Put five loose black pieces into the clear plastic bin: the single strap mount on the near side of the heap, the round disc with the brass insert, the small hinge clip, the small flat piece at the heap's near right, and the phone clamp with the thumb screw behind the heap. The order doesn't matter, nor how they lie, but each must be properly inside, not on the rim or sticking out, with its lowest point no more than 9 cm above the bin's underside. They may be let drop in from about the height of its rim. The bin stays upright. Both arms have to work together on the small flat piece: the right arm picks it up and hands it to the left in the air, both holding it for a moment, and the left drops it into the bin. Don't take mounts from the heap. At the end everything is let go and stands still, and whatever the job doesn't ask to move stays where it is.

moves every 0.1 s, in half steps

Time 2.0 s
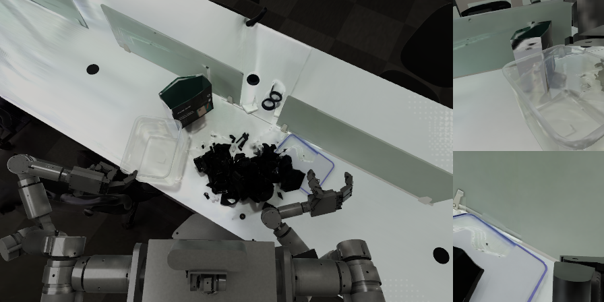C569 R605782330504534594405471515124e582782238 L386769335499562578600499501129e342755270

R500500500500500500460 L500500500500500500460
R497498503501498498460 L503498499500502500460
R497498503500498500493 L503498499500502500464e484486491
R499498502500500500489e484498491 L503498499500500500460e485488489
Re486498492 L501498498500500500517
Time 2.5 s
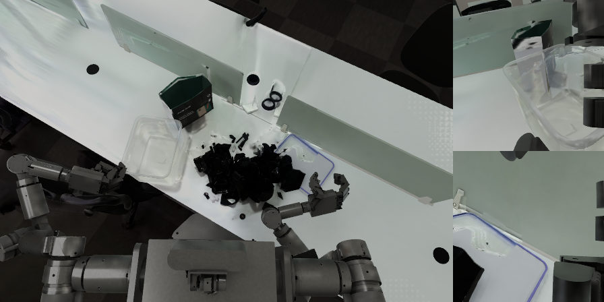C569 R605782330504534594405471515067e581782238 L386769335499562578600500501042e340753269

hold
hold
hold
hold
hold
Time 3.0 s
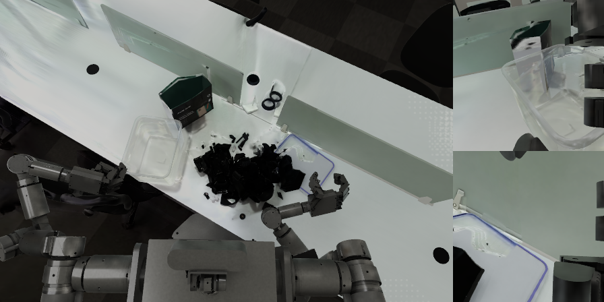C569 R605781330504534594405471514068e581782238 L386769334499562578600500501043e340753269

hold
hold
R498498506501498498500e499500502
R487490521502492494500e501500507
R471480542502484490500e502500516
R459468561504478484500e502500525
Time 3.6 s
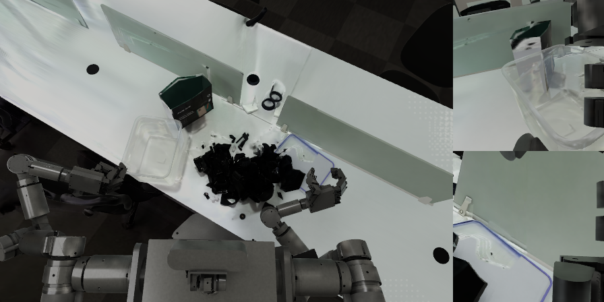C569 R601779336498532595403476506068e581782240 L386769334500562578600499501043e340753269

R441460577507472479500e502500531
R424456587506464475500e504498536
R405452595506460470500e506498542
R389454598505456467500e504496547
R372458598505452463500e506494553
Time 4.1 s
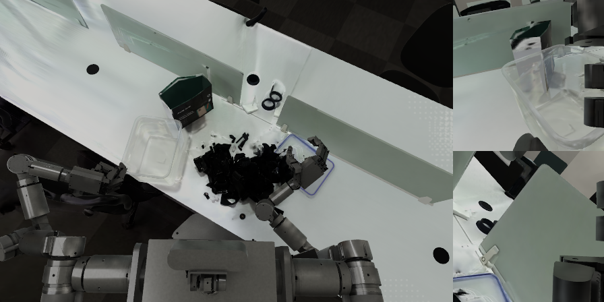C569 R576767361472531591405503469068e582781251 L386769334500562578600499501043e340753269

R360468590504450460500e507492555
R352480583501450457500e506488557
R349496575498450454500e505486559
R348514566495450450500e507482560
R357534555491452449500e507480560
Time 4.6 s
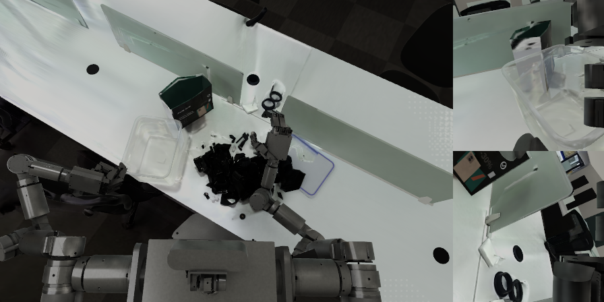C569 R535766381449550570439537430068e583778266 L386769334500562578600499501043e340753269

R372554546489454450500e508476558
R390570540487458449500e507474560
R412582532483464447500e506472557
R435590525483468449500e507472551
R458596521480472450500e506470548
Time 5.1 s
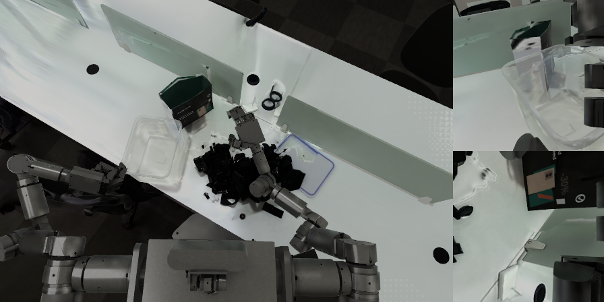C569 R510787390460582542489541410068e585770281 L386769334500562578600499501043e340753269

R483594519481478453500e507470544
R500590515481482457500e505470539
R516582513480486459500e504472536
R526570511483490464500e505474530
R528558510486492472500e504476526
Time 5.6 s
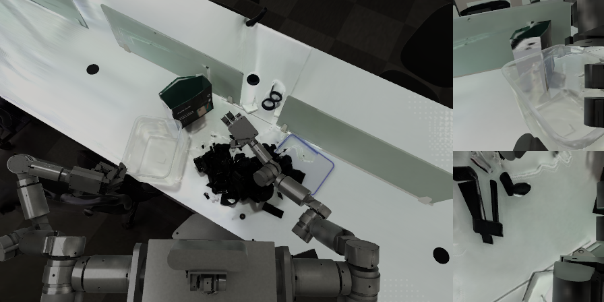C569 R512809394489597522515524404068e587763291 L386769334500562578600499501043e340753269

R527544507488494477500e502482520
R524530506493496482500e503488514
R514516504496498490500e501492507
R506506501e501498503
hold
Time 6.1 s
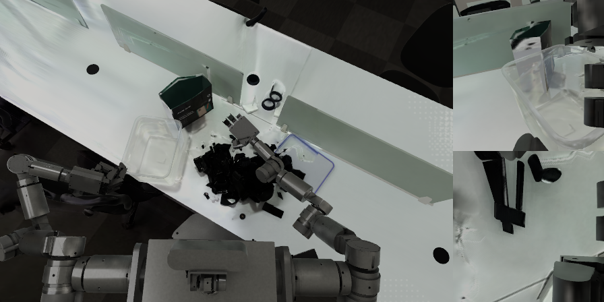C569 R516815395500599517520516403068e587761294 L386769334500562578600499501043e340753269

hold
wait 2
R499498502499502502500e498500499
R497492503500502504500e498502499
R493482506503504508500e499502497
R493474510506508511500e501502498
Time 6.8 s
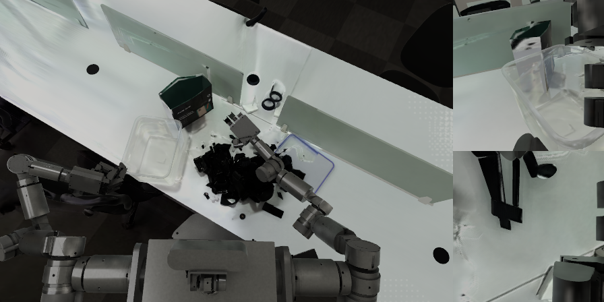C569 R517813396497598519517519403068e587761293 L386769334500562578600499501043e340753269

R495466511505510515500e502504496
R496462514504512517500e502504494
R498460514505516519500e500504496
R503460514504518521500e501506494
R508460512501520522500e501506494
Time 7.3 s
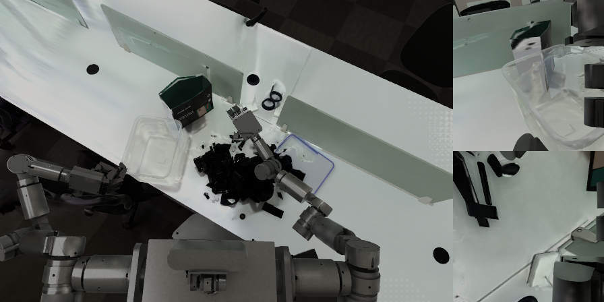C569 R516802400484596525499525403068e587762292 L386769334500562578600499501043e340753269

R513466510498522521500e502506494
R518474508495524522500e501506494
R520482504492526518500e499506493
R522490499488526517500e501506494
R518498493484524517500e501506494
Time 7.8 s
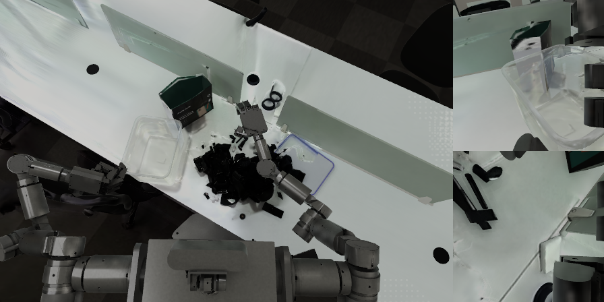C569 R521796401474594524473516405068e587764290 L386769334500562578600499501043e340753269

R517510486481522514500e501506494
R512516477479518513500e501506494
R510522472477516512500e503506493
R503526467475514509500e501506494
R499528461473510506500e500504496
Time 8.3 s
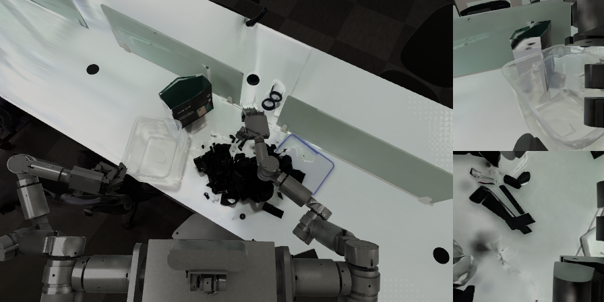C569 R524802394469595508458494410069e587765289 L386769334500562578600499501043e340753269

R494524458476506505500e502504494
R493522460479504504500e501504494
R491520464481502505500e500504496
R491516470483500504500e502502496
R492512477488500502500e501502498
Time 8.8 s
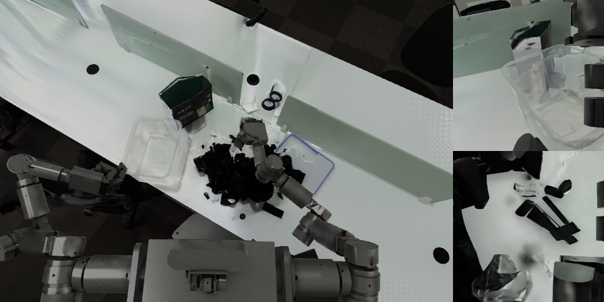C569 R522807384466594492456477413069e587766288 L386769334500562578600499501043e340753269

R495506485e501502498
R498502495e501502498
hold
hold
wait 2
R498506495488500503540
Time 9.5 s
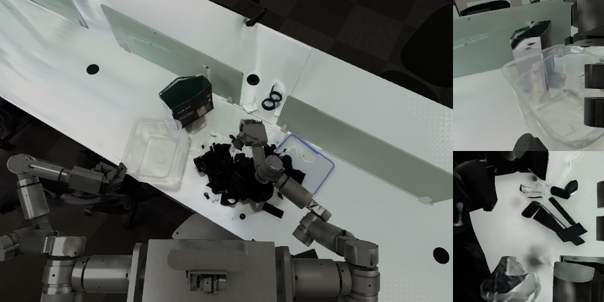C569 R522808383465593489456474414080e587766288 L386769334500562578600499501043e340753269

R497514492477502508540
R492516492474502511526
R494518493474502511512
R493518495477502508506
R494524493480500507500
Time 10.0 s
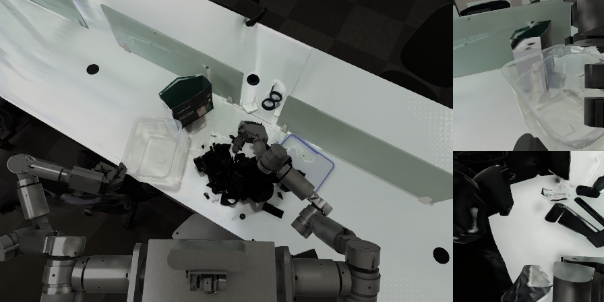C569 R521813381458586470457452423116e587761293 L386769334500562578600499501043e340753269

R495518496487500505500
R497516503
R494520508
R498518506
R499512502
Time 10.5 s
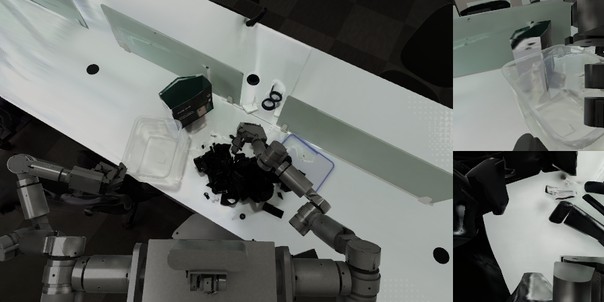C569 R520818382457584466458448425117e585759295 L386769334500562578600499501043e340753269

R500508496
R500508489
R503508488e498516484
R502508490e496516483
R497506492500512500500
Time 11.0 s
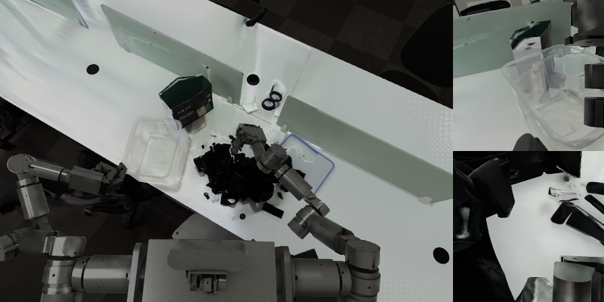C569 R519818380456584468458449425117e583761292 L386769334500562578600499501043e340753269

R494504493500526500500
R494504493498528499500
R493504495498526499500
R493504495498528499500
R495504496499528497500
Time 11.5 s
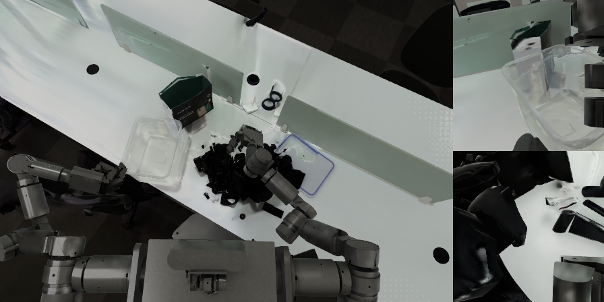C569 R517818380447583481440448439119e571760289 L386769334500562578600499501043e340753269

R497504497499528497500
R497502497499528497500
R498502499499528497500
R499504497498528499500
R499490497499514497500
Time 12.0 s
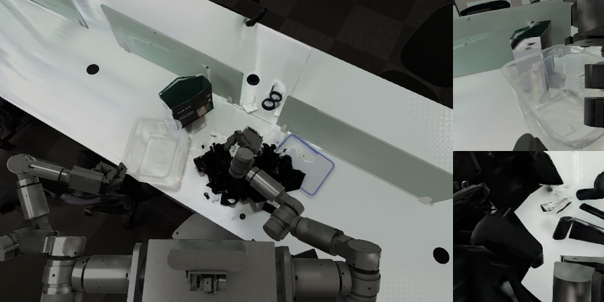C569 R516818380445583495427448456119e559751291 L386769334500562578600499501043e340753269

R500476496e507496509
R501466498e518506510
R503456499
R499440506
R498428514
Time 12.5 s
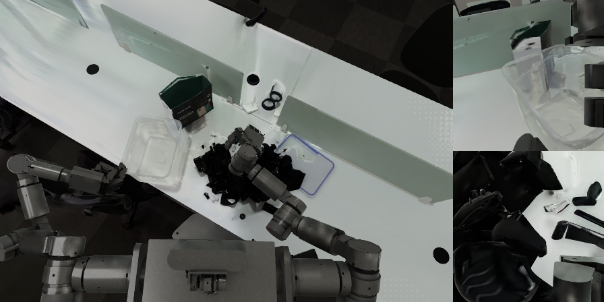C569 R517807380446584493426449457119e561752292 L386769334500562578600499501043e340753269

R498456510
R498490504e502490510
Re503494508
hold
hold
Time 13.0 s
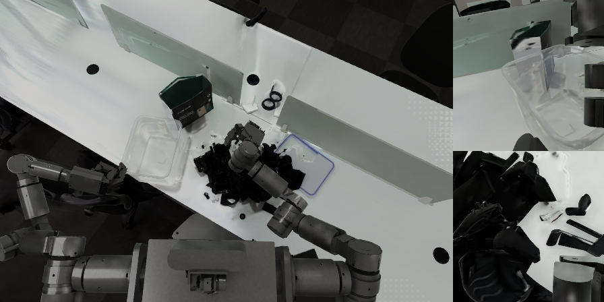C569 R517803381446584493426448457119e561750294 L386769334500562578600499501043e340753269

hold
R502500505e501498503
R503498519505494498500e507500503
R505494535515488495500e516506504
R510490548521482492500e525508506
R511490555523474488500e531510509
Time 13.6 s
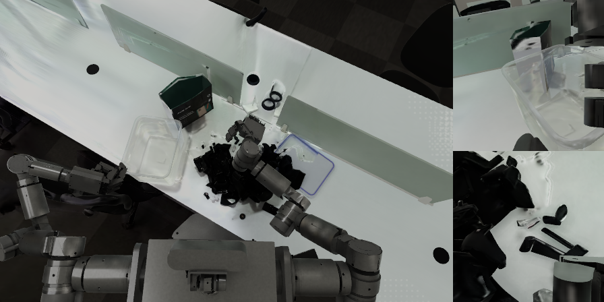C569 R518802389450586497429457444119e565751295 L386769334500562578600499501043e340753269

R508490558525470487500e535510509
R505492554527464483500e539510510
R502496546526460480500e544510510
R498502536522458479500e544510508
R501512524519456476500e547508507
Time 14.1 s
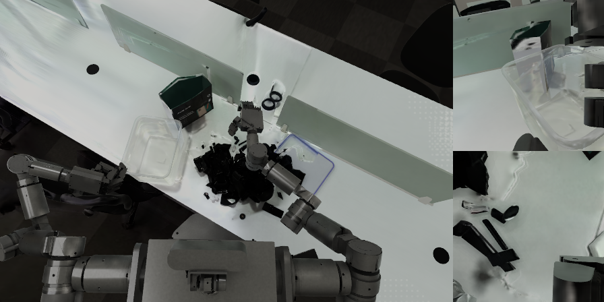C569 R518801401465594503451484414119e576753298 L386769334500562578600499501043e340753269

R500520511517454475500e549508508
R503530499511454474500e548506505
R507540488507456473500e543504505
R510544481504460476500e542502505
R514542478500466478500e533500503
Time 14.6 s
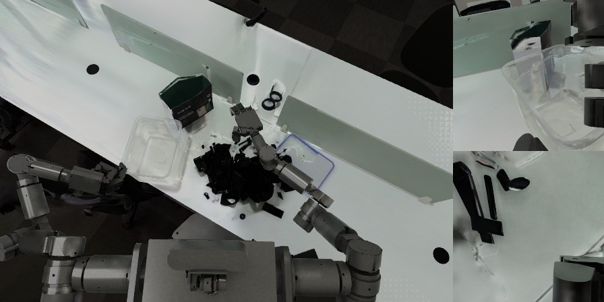C569 R519810399487599501488499401119e587755299 L386769334500562578600499501043e340753269

R515538480499474482500e527500503
R514532482499480487500e519500502
R507518488499488491500e513500501
R506508496e504500500
hold
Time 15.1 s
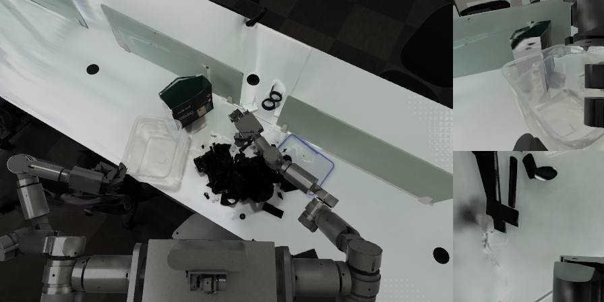C569 R521815396496600500500500400119e591755299 L386769334500562578600499501043e340753269

hold
hold
hold
R500498500500500500460
R500498500500500500460
R500500500500500500493
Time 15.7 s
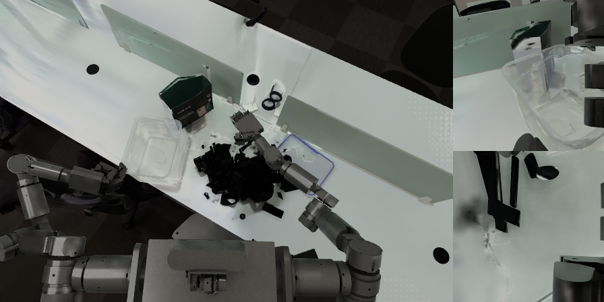C569 R522815396496600500500500400072e591755299 L386769334500562578600499501043e340753269

R500500500500500500487
hold
hold
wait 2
R525532498500500485500e497500501
R577588493501498457500e494496504
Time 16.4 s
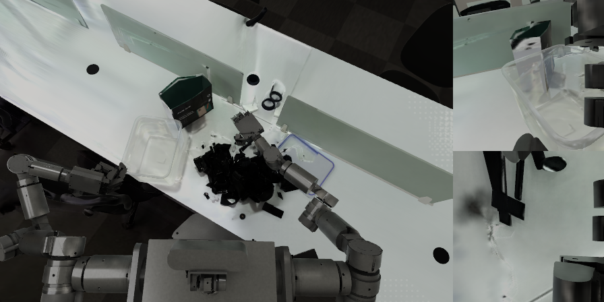C569 R526820396506600500501500400062e591754299 L386769334500562578600499501043e340753269

R588594492500496454500e495494507
R545544495499498478500e497496503
R509508499
hold
hold
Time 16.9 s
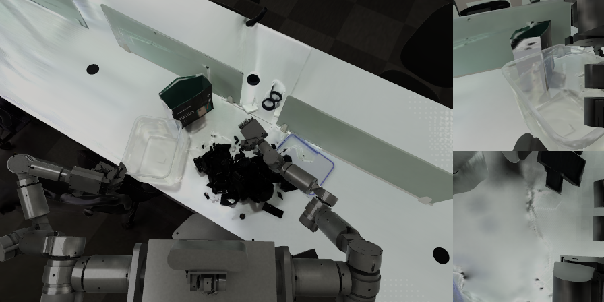C569 R536830395522598499501499400062e590754300 L386769334500562578600499501043e340753269

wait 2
R499500502
R497502501
R496504500
R496504500
hold
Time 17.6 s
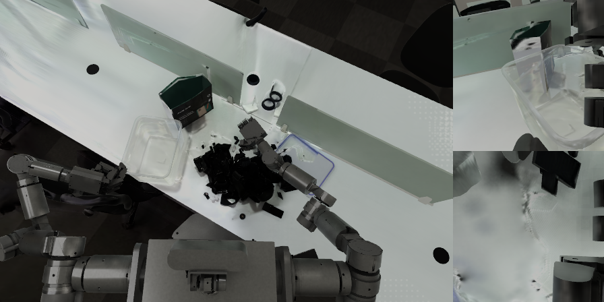C569 R535830395521598500502500400062e589754300 L386769334500562578600499501043e340753269

R500502500
R500504500
R500506500e489510491
R500504500e491510490
R499504497
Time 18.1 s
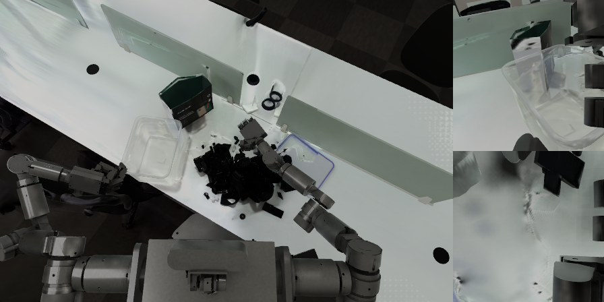C569 R535831395521598500501499400062e588756298 L386769334500562578600499501043e340753269

R499504497
R501504498
R499504497
hold
hold
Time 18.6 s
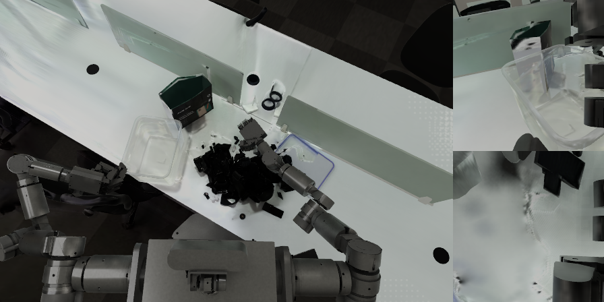C569 R535831395522598501502500400062e587756298 L386769334500562578600499501043e340753269

hold
hold
R500504500500500500486
R500506500500500500486
R499506497
R500504500
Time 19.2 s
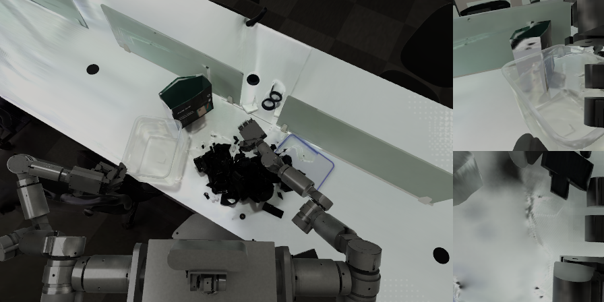C569 R535833395521598500501500400046e586757297 L386769334500562578600499501043e340753269

hold
hold
hold
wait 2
R498502499
hold
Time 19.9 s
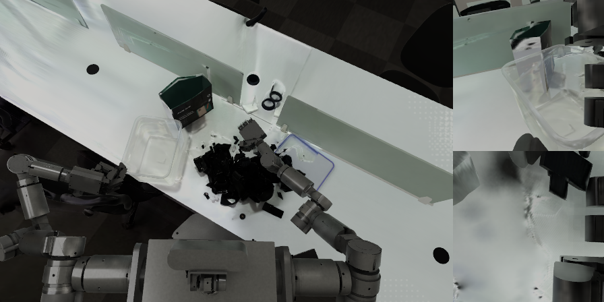C569 R535833395521598500502500400046e586757297 L386769334500562578600499501043e340753269

hold
hold
hold
hold
R500504500500500500466
R502506501500500500466
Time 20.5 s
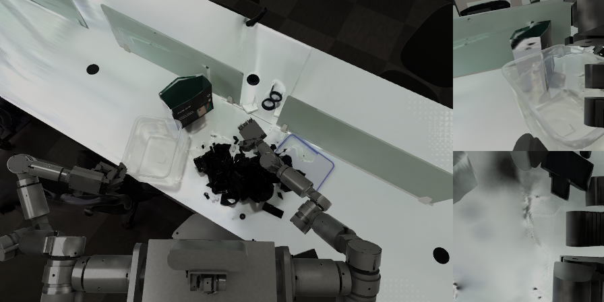C569 R534833395521598501502500400025e585757297 L386769334500562578600499501043e340753269

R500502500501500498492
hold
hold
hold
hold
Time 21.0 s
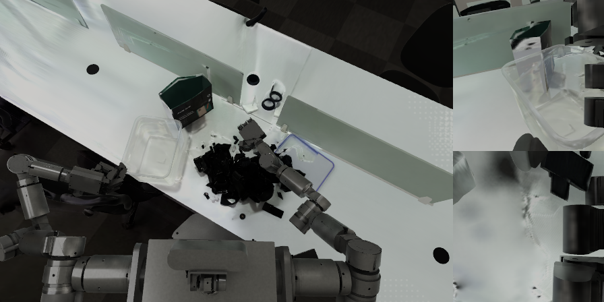C569 R534833395522598501501501400022e586756297 L386769334500562578600499501043e340753269

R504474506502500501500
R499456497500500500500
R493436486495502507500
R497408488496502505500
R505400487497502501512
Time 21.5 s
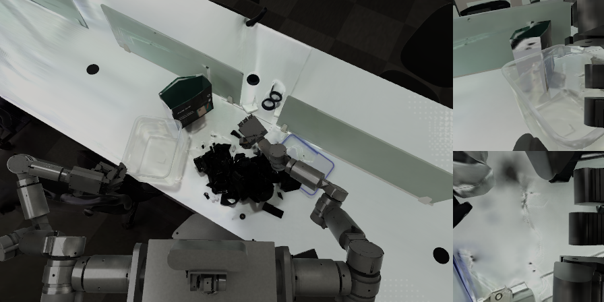C569 R534817393522598500502499400012e599749303 L386769334500562578600499501043e340753269

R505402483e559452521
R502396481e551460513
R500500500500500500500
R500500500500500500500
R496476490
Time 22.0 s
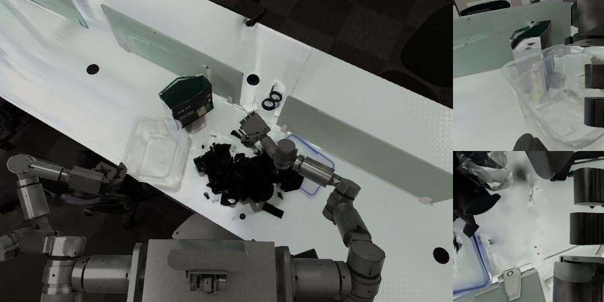C569 R534804390522598499502499400013e607743306 L386769334500562578600499501043e340753269

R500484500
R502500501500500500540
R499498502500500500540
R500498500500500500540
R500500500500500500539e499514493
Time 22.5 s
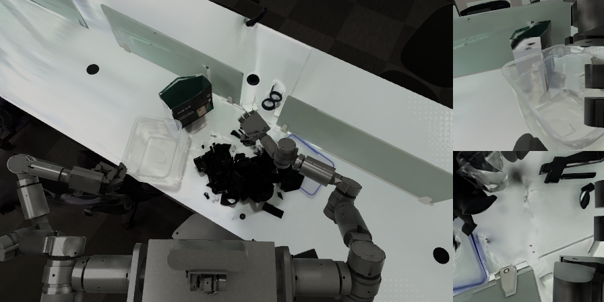C569 R534803390522597500502499400073e607742306 L386769334500562578600499501043e340753269

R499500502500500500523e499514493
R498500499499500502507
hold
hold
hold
